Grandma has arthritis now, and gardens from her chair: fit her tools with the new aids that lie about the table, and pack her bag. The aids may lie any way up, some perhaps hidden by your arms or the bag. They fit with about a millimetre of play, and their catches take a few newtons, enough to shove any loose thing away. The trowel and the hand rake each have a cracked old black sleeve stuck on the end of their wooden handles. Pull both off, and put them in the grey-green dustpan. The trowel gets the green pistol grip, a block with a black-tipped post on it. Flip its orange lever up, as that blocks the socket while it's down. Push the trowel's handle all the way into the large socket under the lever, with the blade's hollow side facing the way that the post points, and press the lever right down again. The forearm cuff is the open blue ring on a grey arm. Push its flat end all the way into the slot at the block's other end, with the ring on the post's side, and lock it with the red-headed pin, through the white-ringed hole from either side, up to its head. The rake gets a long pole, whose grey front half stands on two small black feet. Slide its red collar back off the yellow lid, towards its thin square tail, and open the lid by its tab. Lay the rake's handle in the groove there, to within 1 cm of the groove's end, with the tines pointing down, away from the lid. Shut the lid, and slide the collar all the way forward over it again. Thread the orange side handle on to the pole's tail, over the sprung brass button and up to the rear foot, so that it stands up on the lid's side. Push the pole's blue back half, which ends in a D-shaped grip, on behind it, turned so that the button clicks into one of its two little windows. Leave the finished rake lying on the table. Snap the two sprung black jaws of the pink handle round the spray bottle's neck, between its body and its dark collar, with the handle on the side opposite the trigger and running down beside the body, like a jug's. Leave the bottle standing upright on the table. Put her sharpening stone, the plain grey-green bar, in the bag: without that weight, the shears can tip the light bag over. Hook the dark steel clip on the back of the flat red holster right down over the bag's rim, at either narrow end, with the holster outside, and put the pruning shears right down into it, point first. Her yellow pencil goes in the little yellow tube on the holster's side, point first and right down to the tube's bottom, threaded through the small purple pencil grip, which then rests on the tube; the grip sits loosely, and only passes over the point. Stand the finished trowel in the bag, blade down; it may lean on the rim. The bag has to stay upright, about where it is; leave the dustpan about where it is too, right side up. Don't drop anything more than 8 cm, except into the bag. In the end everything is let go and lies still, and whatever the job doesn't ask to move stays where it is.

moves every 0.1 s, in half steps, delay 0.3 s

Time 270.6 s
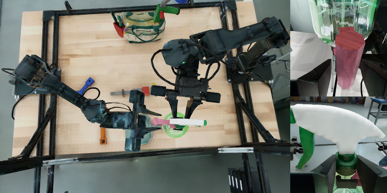C578 R520649259489527404401495510025 L506661264591459494507501600034

R528558498498502498490 L411492536
R544594495498502496490 L422512526515504517500
R552610496498504494490 L427542509528508534500
R558620496498504494490 L438572494541512549500
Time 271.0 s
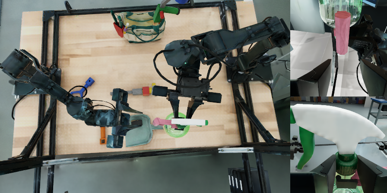C578 R522652259489526404401495510025 L491664267591459494507501600034

R558620498498504496490 L447586486546516555500
R556618498498504496490 L449588486548518556500
R556618500500504496490 L449592486548518556500
R558618500500504496490 L447590486548516556500
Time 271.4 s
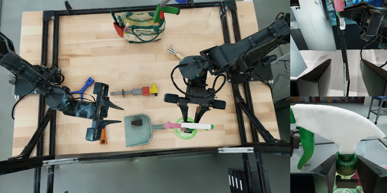C578 R533674258488526404401498512025 L476672269597484482515484598034

R558618500498504496490 L447588488548516556500
R550612502498504496490 L447588490550516556500
R542608503498504496490 L446588492550516556500
R522588502 L452574495543514547500
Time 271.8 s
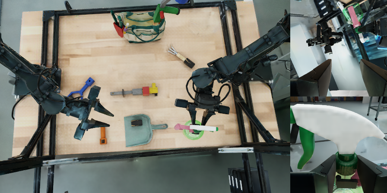C578 R546700258486525404401501515025 L463692267589536473540462583034

R508572501 L462560495535510539500
R500542500 L480532499519506519500
R500524500 L494510500506502506500
R500508498500500500522
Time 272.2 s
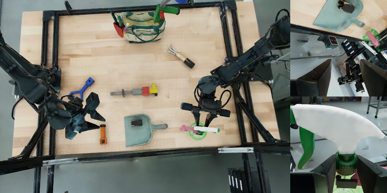C578 R551718259485525404401503516025 L454706266569570481562457566034

R500506500502500500522
R500504502502502500519
hold
hold
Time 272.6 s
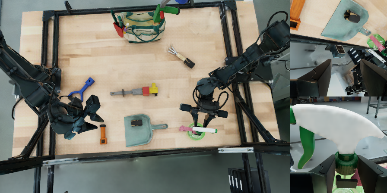C578 R551721258485524404401503516034 L453707266567572482564457564034

hold
hold
hold
hold
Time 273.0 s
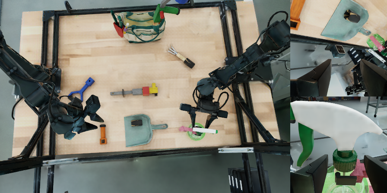C578 R551721259484525405401502517045 L453707266567572482564457564034

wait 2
R503496514 L503512516519514493500
R506494529 L508524531539530489500
R512488561 L510540551561548484500
R516480583 L512544561574558481500
R482492581509518483500 L511548565580562482500
R447504568518536469500 L509548563581562484500
R416518556525554460500 L507548563579560486500
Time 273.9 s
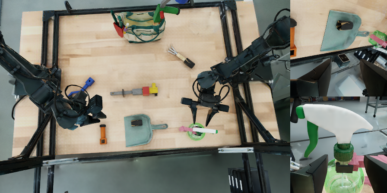C578 R553718270484525405402502517045 L455713274569571488572434523034

R402526549529560458500 L507548563579560488500
R398524547531562458500 L505548565581560492500
R396524555533566460500 L504548562583562494500
R399526559533566464506 L504548562583560496500
